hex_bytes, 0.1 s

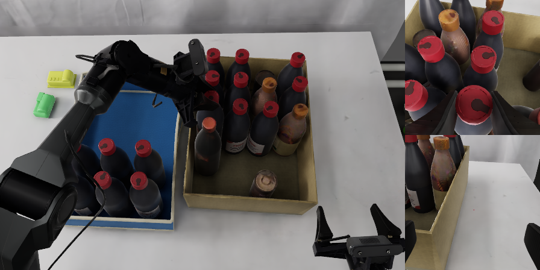R 290 699 190, -4 26 97, 100 -2 5, 100. L 22 642 418, 72 69 11, 15 1 -99, 30. Camera 865, 1 89 46, 100 -1 0

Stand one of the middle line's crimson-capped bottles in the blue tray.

8008008008008008000008188007EB8107FA7F4FFF
